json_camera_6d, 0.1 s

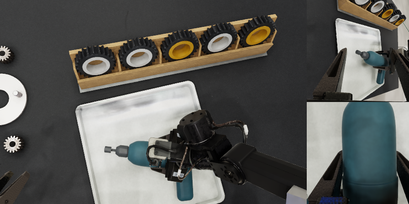R 8 135 671, -66 14 74, 13 -95 30, 66. L -257 138 477, 40 -69 60, 73 -17 -67, 61. Camera 738, 11 -16 -98
{"right": {"position": [0.008, 0.135, 0.671], "rotation": [-0.737, -0.291, -0.610, 0.129, -0.947, 0.296], "gripper": 0.066}, "left": {"position": [-0.257, 0.138, 0.477], "rotation": [-0.560, -0.704, -0.438, 0.728, -0.166, -0.665], "gripper": 0.061}}

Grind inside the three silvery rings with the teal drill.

{"right": {"position": [0.008, 0.137, 0.673], "rotation": [-0.741, -0.296, -0.603, 0.132, -0.945, 0.300], "gripper": 0.025}, "left": {"position": [-0.257, 0.138, 0.477], "rotation": [-0.560, -0.704, -0.437, 0.728, -0.166, -0.665], "gripper": 0.062}}
